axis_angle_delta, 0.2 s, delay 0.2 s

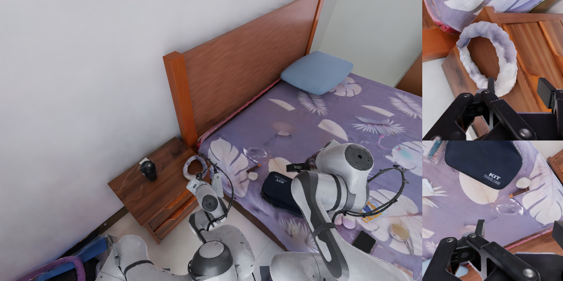R 346 -361 401, 47 1 -88, 3 100 2, 89. L 506 79 60, 71 20 -68, -67 -10 -73, 61. Camera -106 -4 1115, 66 0 -75, -2 -100 -2

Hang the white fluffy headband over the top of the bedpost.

right gripper: 8.9
left position: 0.3 -1.4 -0.9; rotation: -0.08 -0.85 0.53 10.7; gripper: 6.0
